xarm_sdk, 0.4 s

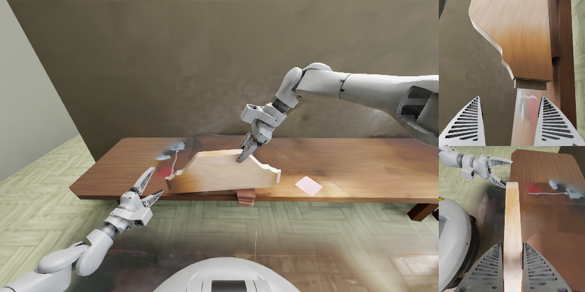R 601 -55 219, -1 50 -87, 100 2 0, 40. L 575 298 101, 94 -33 -7, -12 -13 -98, 116. Base. Camera 43 23 675, 81 0 -59, 0 -100 0
right.set_servo_cartesian([601.5, -55.0, 218.9, -179.8, -29.9, 91.0])
right.set_gripper_position(282)
left.set_servo_cartesian([575.1, 298.1, 100.7, -94.0, -9.5, -108.5])
left.set_gripper_position(821)
base.move(0.0, 0.0, 0.0)

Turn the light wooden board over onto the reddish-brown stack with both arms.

right.set_servo_cartesian([601.5, -54.8, 219.2, -179.8, -29.8, 91.0])
right.set_gripper_position(0)
left.set_servo_cartesian([583.7, 304.0, 108.3, -110.2, -12.2, -106.6])
left.set_gripper_position(740)
base.move(0.1, 0.0, 0.0)
